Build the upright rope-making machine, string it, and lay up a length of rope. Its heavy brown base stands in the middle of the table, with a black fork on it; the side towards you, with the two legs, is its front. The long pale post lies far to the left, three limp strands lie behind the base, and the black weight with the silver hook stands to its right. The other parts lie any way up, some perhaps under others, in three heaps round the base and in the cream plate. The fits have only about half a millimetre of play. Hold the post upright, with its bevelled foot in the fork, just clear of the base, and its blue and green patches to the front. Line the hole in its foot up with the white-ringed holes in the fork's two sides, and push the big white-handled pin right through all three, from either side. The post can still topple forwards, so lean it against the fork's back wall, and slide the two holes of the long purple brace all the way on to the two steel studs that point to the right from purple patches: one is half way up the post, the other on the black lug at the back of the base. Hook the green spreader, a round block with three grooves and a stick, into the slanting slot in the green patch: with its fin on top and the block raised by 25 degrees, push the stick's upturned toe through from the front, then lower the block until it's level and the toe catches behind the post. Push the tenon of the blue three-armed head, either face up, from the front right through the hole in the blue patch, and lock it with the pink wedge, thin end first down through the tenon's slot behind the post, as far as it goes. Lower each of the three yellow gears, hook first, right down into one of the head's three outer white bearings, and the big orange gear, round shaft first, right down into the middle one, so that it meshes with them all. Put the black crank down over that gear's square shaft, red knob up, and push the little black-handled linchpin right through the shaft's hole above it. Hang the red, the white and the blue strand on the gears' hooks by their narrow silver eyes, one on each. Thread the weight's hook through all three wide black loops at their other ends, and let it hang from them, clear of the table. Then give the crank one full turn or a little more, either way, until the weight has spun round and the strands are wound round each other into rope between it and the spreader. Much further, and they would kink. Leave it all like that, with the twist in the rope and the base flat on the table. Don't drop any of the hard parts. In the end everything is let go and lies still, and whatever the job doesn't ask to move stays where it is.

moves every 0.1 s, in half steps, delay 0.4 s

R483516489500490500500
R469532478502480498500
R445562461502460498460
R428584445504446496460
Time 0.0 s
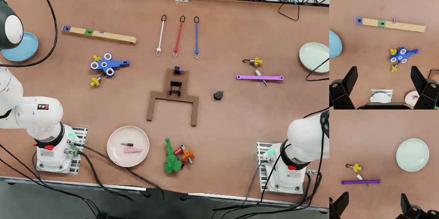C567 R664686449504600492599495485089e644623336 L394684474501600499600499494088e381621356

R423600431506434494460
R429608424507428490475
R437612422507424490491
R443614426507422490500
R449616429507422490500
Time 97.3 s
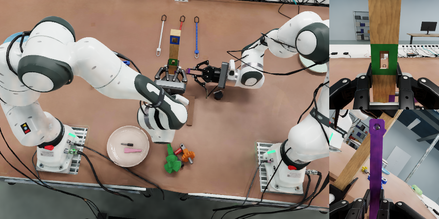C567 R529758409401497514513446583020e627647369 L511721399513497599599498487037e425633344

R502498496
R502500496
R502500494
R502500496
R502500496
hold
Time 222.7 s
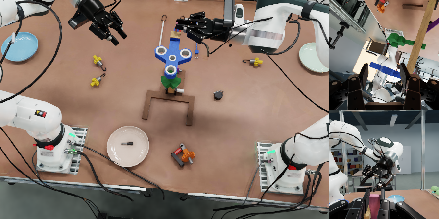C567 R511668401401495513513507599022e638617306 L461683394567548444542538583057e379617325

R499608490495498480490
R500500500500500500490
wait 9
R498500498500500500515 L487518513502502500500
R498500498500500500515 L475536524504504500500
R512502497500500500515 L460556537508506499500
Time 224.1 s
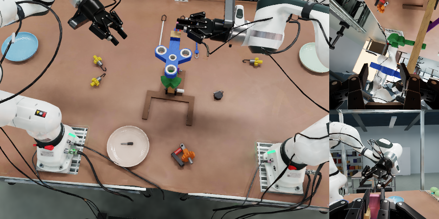C567 R511668401401494513513507599022e638617306 L461683394567548444542538583057e379617325

R526502496500500500506 L449572547508508499500
R538504496 L445574550510508501500
R553502489 L443574552510510501484
R567502480 L443572552512512501484
R577500475 L443568552512512501486
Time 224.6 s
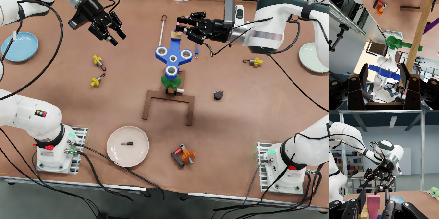C567 R511668401401494513513507599037e639617306 L459688397567549444544535583057e380617328

R587512478497498490500 L443568554512512501500
R593524482495498482500 L443568554514514501500
R595532488490498477500 L443568554514514501500
R596536492486500473500 L443568556514514501500
R594540496484504469500 L441570556514516501500
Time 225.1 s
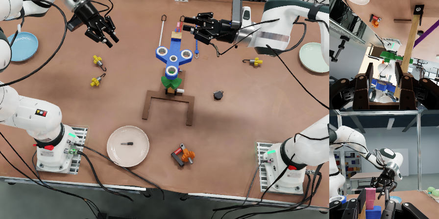C567 R519669403401493515515507599037e641617304 L450702405565551444548529583040e381617338

R590540496484506467500 L441570554514516501500
R590542496484506467500 L441570554516516501500
R590542496484506467500 L441570556516516501500
R592542498484506467500 L441568554516516499500
R584538499486506473500 L441568554514516499500
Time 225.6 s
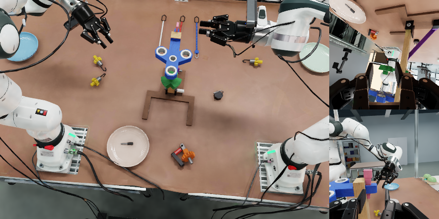C567 R534676404402506516517510598037e646618298 L441715414562556444555521581040e382619349

R576532499488504477500 L439568554514516501500
R568530498491504479500 L439570554514516501500
R550522495493502484500 L441570554516516501500
R536514492495502488500 L441570554516516501500
R523508488495502492500 L441568554514514501500
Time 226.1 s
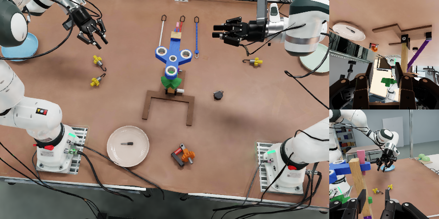C567 R547683405405524518522515596037e649619292 L431728423558560445562512578040e382623360

R519506487495500492500 L439568554514514501500
R517504489495500492500 L439568554514514499500
R517502489497500492500 L439568554514516499500
R515500491498502494500 L439568554512514501500
R511498491 L439570556512514501500
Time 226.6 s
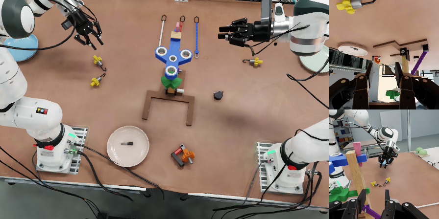C567 R553686406406529519524516596037e650620290 L421743432554565447568503573040e382629371

R506500494 L439568556512514501500
R500504496 L439566554512514501500
R496504500 L443560550510512501500
R496506502 L451552543508510501500
R496504504 L456542537506508502500
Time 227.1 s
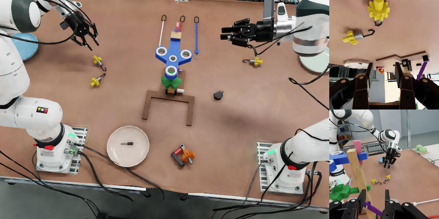C567 R555685405407531519525517595037e650620288 L412757441551569449573496568040e381636381

R498502506 L466530528504508502500
R498502506 L469522524504506502500
R498502506 L471518522504506502500
R498502504 L473514520504506504500
R498502504 L473512518502504504500
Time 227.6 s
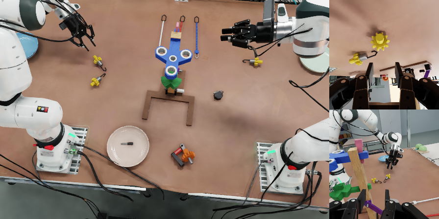C567 R555686404407532519525517595037e650621286 L405766448550571450576492564040e380642388

R498502504 L475512516
R498502504 L475512516502504502500
R498500504 L475512514
R498500504 L477510512
R498498504 L481506509
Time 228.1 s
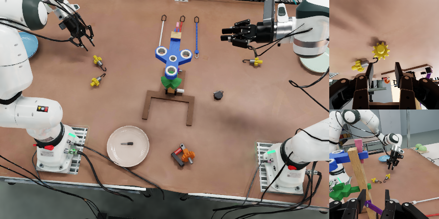C567 R555686404407532519525517595037e650621287 L403770451549572451577491563040e379646391

R498498504 L482500507
R498496504 L484498505
R498496504 L486496505
R498496502 L488496503
L492496503
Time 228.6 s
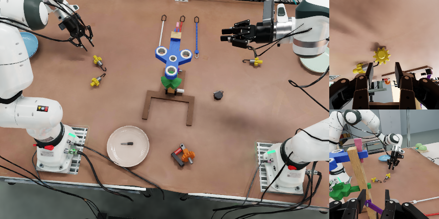C567 R555686404407532519525517595037e650621287 L401772452549572451577490562040e379648392

L496498498
hold
L502498496
L504498496
L504498498
